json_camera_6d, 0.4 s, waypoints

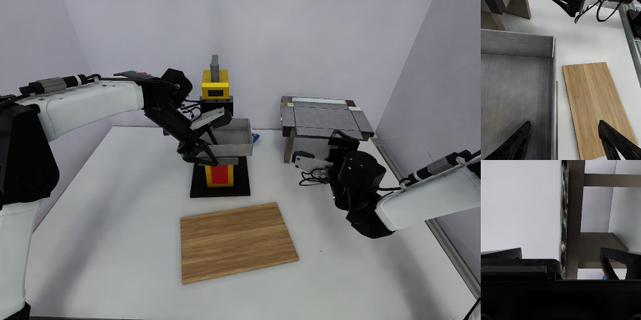R 251 -34 652, 11 -64 76, 0 76 65, 95. L -69 -16 627, 70 57 43, 5 57 -82, 75. Camera 589, 1 -75 -66
{"right": {"position": [0.251, -0.034, 0.652], "rotation": [0.994, 0.069, -0.087, 0.003, 0.764, 0.645], "gripper": 0.095}, "left": {"position": [-0.069, -0.016, 0.627], "rotation": [0.716, -0.594, -0.366, 0.048, 0.566, -0.823], "gripper": 0.075}}

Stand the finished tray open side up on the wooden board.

{"right": {"position": [0.251, -0.034, 0.652], "rotation": [0.995, 0.070, -0.076, -0.005, 0.763, 0.646], "gripper": 0.095}, "left": {"position": [-0.067, -0.030, 0.630], "rotation": [0.723, -0.561, -0.402, 0.067, 0.637, -0.768], "gripper": 0.075}}
